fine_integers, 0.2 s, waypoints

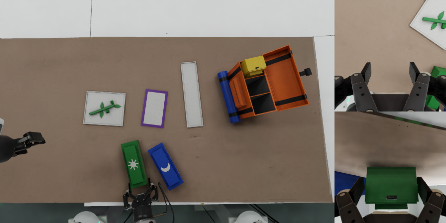R 244 124 21, 78 20 -59, -25 97 0, 87. L 416 438 263, 1 0 -100, 47 -88 0, 64. Camera 450 -11 870, 12 1 -99, -1 -100 -1
24379,12367,2118,-2732,21852,1460,8664,41616,43752,26257,30440,7638,88,6398

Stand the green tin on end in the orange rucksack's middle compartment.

24372,12369,2115,-2734,21850,1459,8726,41631,43754,26259,30448,7642,66,6417
